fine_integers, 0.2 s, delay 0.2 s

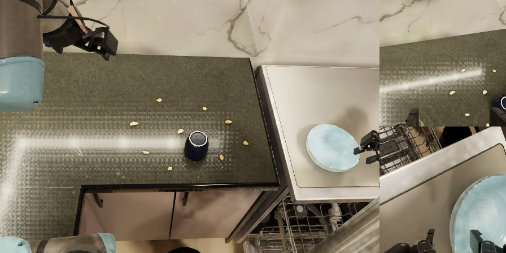R 618 -464 57, 5 35 -94, 14 93 35, 49. L 381 292 425, 47 8 -88, 17 -99 0, 88. Camera -3 0 849, 56 9 -82, 29 -95 9
61796,-46378,5738,2217,30582,5588,4884,38068,29230,42524,-30011,-2548,-7549,8760

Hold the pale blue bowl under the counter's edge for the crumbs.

61721,-45396,3329,2239,30611,5765,816,38069,29229,42526,-30010,-2548,-7550,8760
